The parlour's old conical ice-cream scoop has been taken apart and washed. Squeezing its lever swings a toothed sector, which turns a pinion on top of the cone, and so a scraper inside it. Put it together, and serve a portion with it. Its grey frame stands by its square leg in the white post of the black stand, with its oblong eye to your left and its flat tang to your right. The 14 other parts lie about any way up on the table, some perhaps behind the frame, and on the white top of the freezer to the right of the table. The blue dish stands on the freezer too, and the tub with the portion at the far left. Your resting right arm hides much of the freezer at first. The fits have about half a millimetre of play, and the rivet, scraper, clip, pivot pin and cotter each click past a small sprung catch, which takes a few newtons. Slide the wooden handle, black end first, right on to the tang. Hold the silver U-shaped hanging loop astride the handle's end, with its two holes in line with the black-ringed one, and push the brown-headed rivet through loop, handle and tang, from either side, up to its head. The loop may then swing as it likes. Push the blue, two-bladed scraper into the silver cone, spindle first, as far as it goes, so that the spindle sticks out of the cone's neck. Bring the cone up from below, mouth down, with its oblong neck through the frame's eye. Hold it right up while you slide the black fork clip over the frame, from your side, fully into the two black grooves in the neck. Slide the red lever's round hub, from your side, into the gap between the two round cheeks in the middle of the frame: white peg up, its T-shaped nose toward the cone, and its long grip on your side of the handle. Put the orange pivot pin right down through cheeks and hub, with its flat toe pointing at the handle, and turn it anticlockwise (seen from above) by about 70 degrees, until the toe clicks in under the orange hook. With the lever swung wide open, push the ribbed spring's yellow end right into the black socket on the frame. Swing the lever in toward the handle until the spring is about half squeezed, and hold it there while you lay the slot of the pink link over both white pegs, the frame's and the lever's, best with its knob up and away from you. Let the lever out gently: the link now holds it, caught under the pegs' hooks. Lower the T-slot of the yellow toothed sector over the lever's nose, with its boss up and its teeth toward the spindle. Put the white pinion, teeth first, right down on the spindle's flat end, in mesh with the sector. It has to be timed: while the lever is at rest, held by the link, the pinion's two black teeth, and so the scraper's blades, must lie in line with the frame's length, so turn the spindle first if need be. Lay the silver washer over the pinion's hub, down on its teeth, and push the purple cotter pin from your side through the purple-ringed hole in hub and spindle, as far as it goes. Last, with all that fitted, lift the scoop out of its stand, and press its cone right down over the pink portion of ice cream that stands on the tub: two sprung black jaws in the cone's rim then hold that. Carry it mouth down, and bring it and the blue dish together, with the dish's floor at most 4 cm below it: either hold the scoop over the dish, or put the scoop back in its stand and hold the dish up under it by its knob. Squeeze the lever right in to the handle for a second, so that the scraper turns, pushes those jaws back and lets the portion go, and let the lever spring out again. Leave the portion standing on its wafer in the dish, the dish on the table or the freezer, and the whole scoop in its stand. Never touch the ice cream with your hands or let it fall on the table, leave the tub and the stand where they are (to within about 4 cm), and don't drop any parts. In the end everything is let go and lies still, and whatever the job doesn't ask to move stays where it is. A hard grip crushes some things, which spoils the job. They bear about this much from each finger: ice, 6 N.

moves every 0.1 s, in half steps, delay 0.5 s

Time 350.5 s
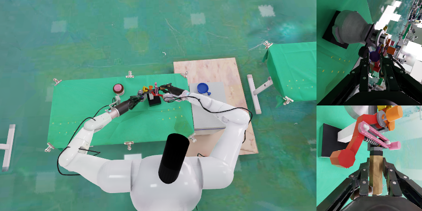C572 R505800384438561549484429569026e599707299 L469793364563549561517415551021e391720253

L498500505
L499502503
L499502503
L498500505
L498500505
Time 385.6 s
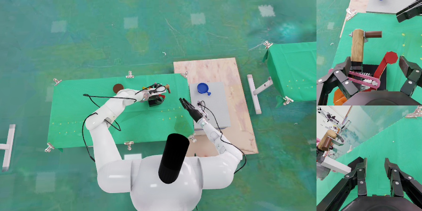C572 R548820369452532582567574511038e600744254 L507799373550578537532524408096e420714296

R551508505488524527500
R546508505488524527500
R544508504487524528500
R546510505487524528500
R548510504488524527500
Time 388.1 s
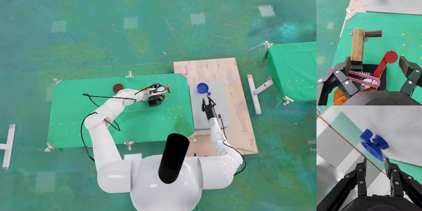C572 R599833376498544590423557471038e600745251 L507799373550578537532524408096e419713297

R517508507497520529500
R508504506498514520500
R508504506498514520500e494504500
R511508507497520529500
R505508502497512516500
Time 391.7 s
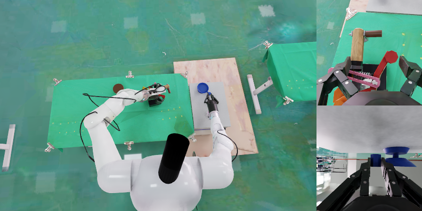C572 R609841387507550586400500508023e590745268 L507799373550578537532524408096e419711297

hold
R496500501
hold
hold
hold
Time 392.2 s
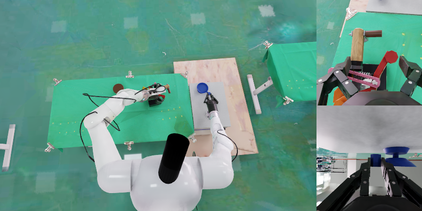C572 R609841387507550586400499509023e590745268 L507799373550578537532524408096e419711297

hold
hold
R500500500500500500514
R500500500500500500509
R500500500500500500507
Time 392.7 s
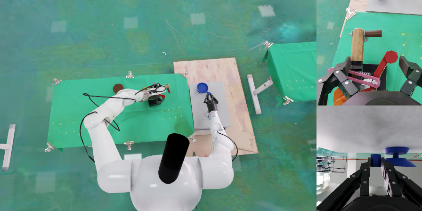C572 R609841387507550586400499509023e590745269 L507799373550578537532524408096e419711297

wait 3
R501502502494496500500
R503504503490494501500
R510500505489494500500
R510502505489492498500
R506498504493494498470
R507496502499498496470
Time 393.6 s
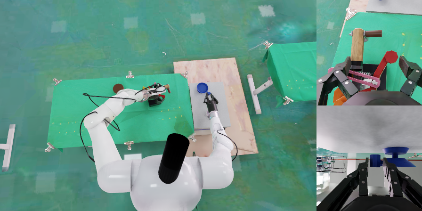C572 R607841387506552585400499507031e591744269 L507799373550578537532524408096e419711297

R504500499500500500480
R502500499499502503479
R500500500499500498479
hold
hold
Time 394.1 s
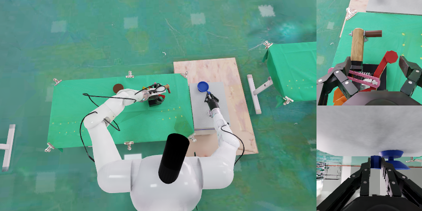C572 R609841388502558582400500502022e597740271 L507799373550578537532524408096e419711297

hold
hold
hold
R482474502503488503490
R463446504506478504490
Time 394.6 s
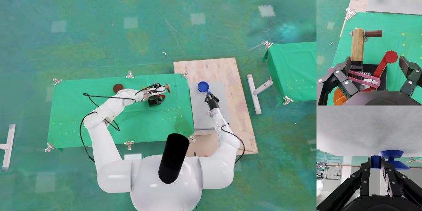C572 R609841388502558582400500503022e597740270 L507799373550578537532524408096e419711297

R453448500503476503490
R447464493498480505490
R437476489496480506490
R462482494499486503490
R463488492496486501490
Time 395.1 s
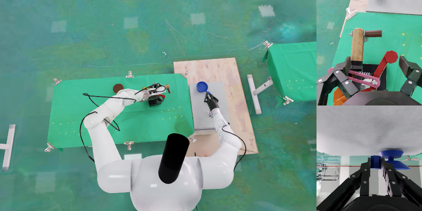C572 R604838388495557582400497495022e601738270 L507799373550578537532524408096e419711297

R443490484492482503490
R432486482492480503490
R462490488496488501490
R463492485496488499490
R445494477491482499490
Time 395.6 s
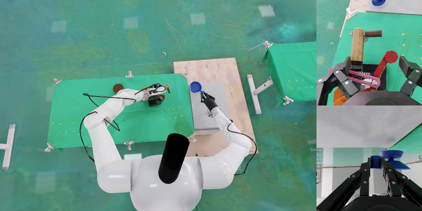C572 R591832385480559578402492481022e609730270 L507799373550578537532524408096e419711297

R432490475492478501490
R461492486497486499490
R460494484496488499490
R445496475492484501490
R433492473492480501490
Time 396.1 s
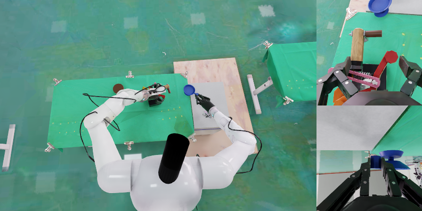C572 R576831379467563570406488468022e613724273 L507799373550578537532524408096e419711297

R459492485496488499490
R454494484496488499490
R445498475493486498490
R430496470491482499490
R454494483496488501490
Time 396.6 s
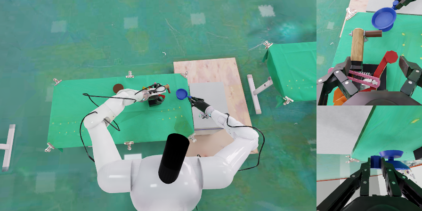C572 R562831373458568560412485456022e613718278 L507799373550578537532524408096e419711297

R456494484496488499490
R446498473493486498490
R427492473494482500490
R452496483496490499490
R454496483497490499490
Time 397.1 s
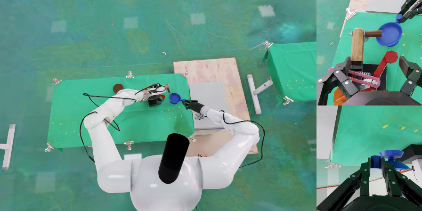C572 R549830367451571551417482447022e612713284 L507799373550578537532524408096e419711297

R443498476496488499490
R430496470494486500490
R451496481496490499490
R452496485497490499490
R444498480499490498490
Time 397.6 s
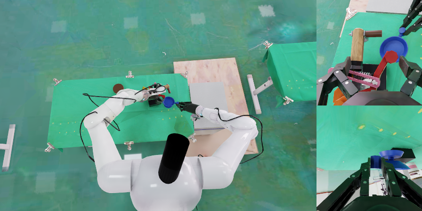C572 R537830360448574542422479440022e608709290 L507799373550578537532524408096e419711297

R424494472498488501490
R450496484498492501490
R452496491503494501490
R440498487503492501490
R422496477503492503490
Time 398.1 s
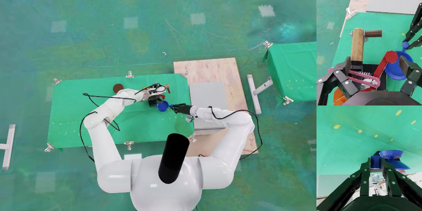C572 R524830354445576534428478434022e603708296 L507799373550578537532524408096e419711297

R447496487503494501490
R450498496507498502490
R439496509516498503490
R422494502515498507490
R433496520521508505490
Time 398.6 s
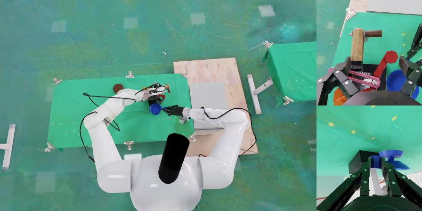C572 R508830349442575531433478429022e599711297 L507799373550578537532524408096e419711297

R443496537527514503490
R465500521516510503490
R478500523511514500490
R485494541515518499490
R478496533513516502490
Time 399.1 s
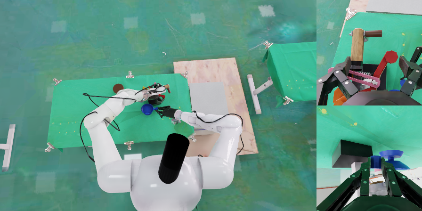C572 R493829352440569541434486426022e595724291 L507799373550578537532524408096e419711297

R481496519509512501490
R490496520506512500490
R490496520506512498490
R490496519506510498490
R490496514504508501490
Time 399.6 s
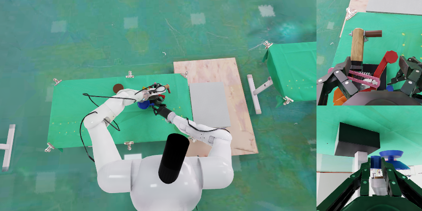C572 R487828360446562557425495434022e587742276 L507799373550578537532524408096e419711297

R493496515504510501490
R493496517506510498490
R492496513504508499490e471508495
R494496508e486502503
R498496505
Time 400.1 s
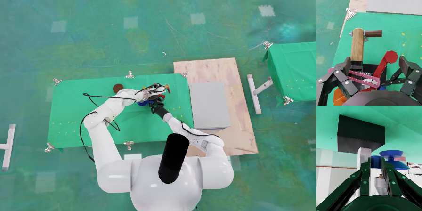C572 R486828364453560565419499441022e578749270 L507799373550578537532524408096e419711297

R499496504
R499496504
R499496504
R499496504
R499498503
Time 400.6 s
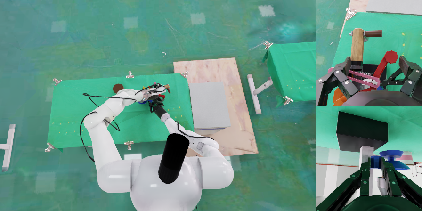C572 R485828366457559568416501446022e573752267 L507799373550578537532524408096e419711297

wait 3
R500492500
R500486500
R498482501
R500486500
R502492499
hold
hold
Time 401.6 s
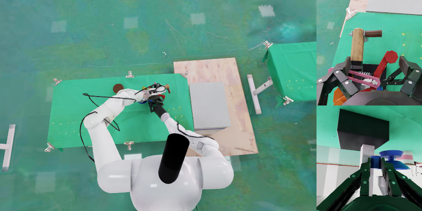C572 R485826367457558569416501446022e573752268 L507799373550578537532524408096e419711297

hold
hold
hold
hold
L502498506
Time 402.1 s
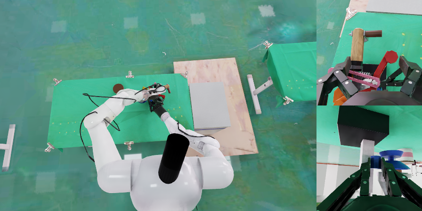C572 R485825367457558569416501446022e574751269 L507799373550578537532524408096e419711297

L506498511
L509498514
L511498513
L510496516
L510494518
L512498515
L511504513
L513506512
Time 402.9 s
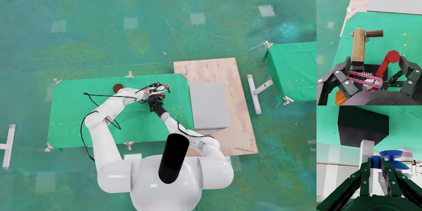C572 R485825367457559569416501446022e574751269 L507799375549579537532523408096e421711298

L512508511
L512508511
L512508511
L508500504500498500488
L504494499500498500488
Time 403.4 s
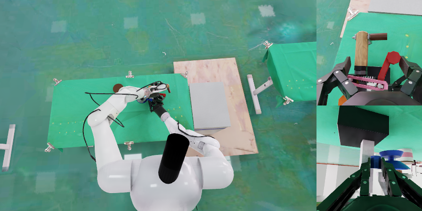C572 R485825367457559569416501446022e574751269 L509800377549579537532523408097e424711300

L505492502503502501482
L506492511503500501488
L508494516502500499482
L506498517500500500486
L504498511500500500491e508486510
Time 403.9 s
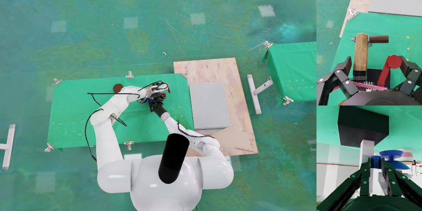C572 R485825367457559569416501446022e574751269 L511802378549579537533522408088e427712301

L503498509501500502486e505486509
L502498512500500500487
L502500516500500500480
L501500515500500500486
L500500511501500502480
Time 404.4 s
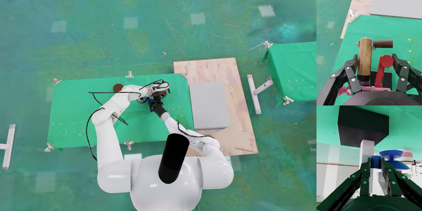C572 R485825367457559569416501446022e574751269 L513801380549579537533523408069e429711302

L498500507503500501481
L498500507503500501482
L498498507502500499482
L498500507
L498500507
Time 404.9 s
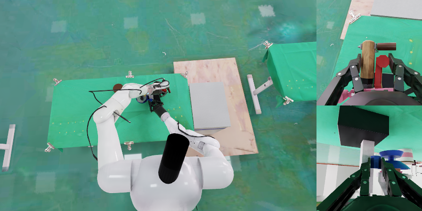C572 R485825367457559569416501446022e574751269 L513801382549579537533522408056e430710303

L498500507
L498500507
L498500507
L498500507
L498500507
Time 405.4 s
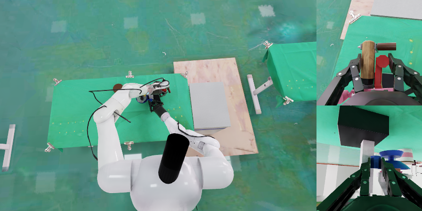C572 R485825367457559569416501446022e574751269 L513801382549579537532522408056e431710303

L498500507
L498500507
L498500507
L498500507
L498500507
L498500507
L498500507
L498500507
L498500507
L498500507
L498500507
L498500507
L498500507
L498500507
L498500507
L498500507
L498500507
L498500507
L498500507
L496500501503500501514
L496500495503500501506
L495500491501500502509
L495498491
L497500499500500500492
L499502509500500500490
L501502515500500500482
L501500515501500502487
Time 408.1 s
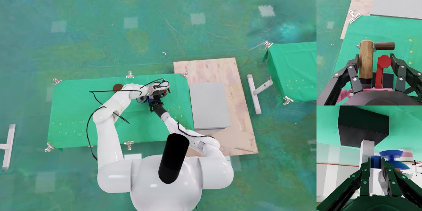C572 R485825367457559569416501446022e574751269 L513801381549579537533523408064e430710303

L501500508500500500480
L499502503500500500486
L499500503500500500487
L499500504503500501487
L499500503503500501487
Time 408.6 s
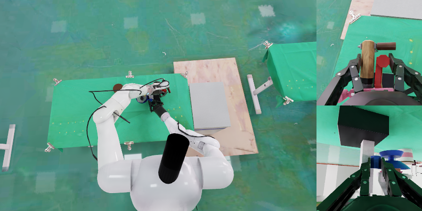C572 R485825367457559569416501446022e574751269 L513801383549579537533523408051e430710303

hold
hold
hold
hold
hold
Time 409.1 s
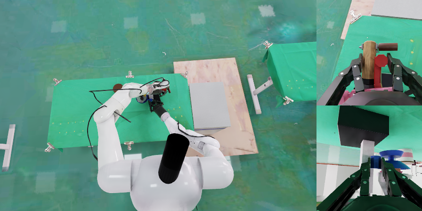C572 R485825367457559569416501446022e574751269 L513801383549579537532523408051e431710304

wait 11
L499500498500500500514
L499500492500500500506
L495500487500500500513
L495500485500500500508
L493502486500500500515
L493504486500500500511
L492504484500500500515
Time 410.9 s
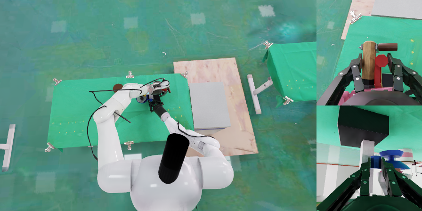C572 R485825367457559569416501446022e574751269 L513801382549579537532523408059e430710303

L493504486500500500510
L494506494498500501518
L497506503498500501514
L496496499500500500508
L494484494
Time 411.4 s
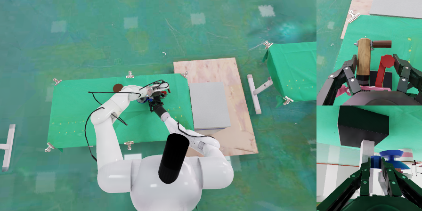C572 R485825367457559569416501446022e574751269 L512801379549578538532524408078e427710302

L488480491
L487480492
L486484490e478482497
L486490490e479486495
L485494488
